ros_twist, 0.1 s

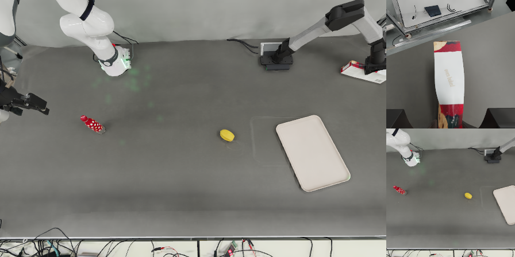R 128 490 60, 15 58 -80, 94 -33 -7, 31. Camera 822 -499 1064, -34 -3 -94, 1 100 -4

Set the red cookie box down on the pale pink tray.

twist: {linear: {x: 0.001, y: -0.001, z: -0.006}, angular: {x: -0.05, y: 0.00, z: -0.04}}
gripper: {position: 0.026}
